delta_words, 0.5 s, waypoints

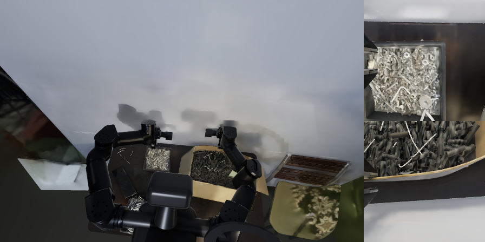R 307 1213 619, 0 100 -1, 19 2 98, 16. L -156 1189 606, 0 100 0, -4 0 -100, 23. Camera 1357, 2 82 57, 100 -3 0

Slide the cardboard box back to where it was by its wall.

R right 1 up 3 away 4 tipaway 1 tipright 1 open 24 L right 0 tipaway 0 open 1
